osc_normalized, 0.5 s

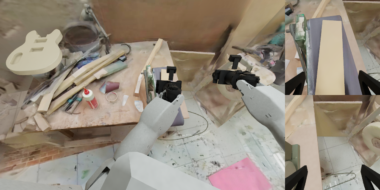R 739 -112 394, 71 26 -65, 33 -94 -1, 78. L 601 137 349, 72 25 -65, 33 -94 0, 79. Base. Head 24 58. Camera 128 78 968, 49 21 -85, 40 -92 0

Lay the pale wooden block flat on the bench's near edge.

[-0.001, 0.001, -0.002, 0.000, 0.000, 0.000, -0.77, 0.058, 0.060, -0.281, -0.004, 0.033, -0.039, -0.79, 0.000, 0.000, 0.000, 0.000, 0.000]
